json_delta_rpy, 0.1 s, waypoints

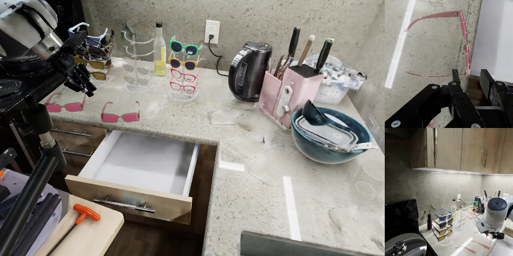R 472 -28 138, 22 -48 -85, -94 -34 -5, 32. Camera -165 -603 613, 75 22 -63, 32 -95 5

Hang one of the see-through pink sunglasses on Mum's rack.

{"arm": {"position": {"x": -10.1, "y": 0.3, "z": -28.3}, "rotation": {"roll": -3.2, "pitch": 0.9, "yaw": 0.3}}}
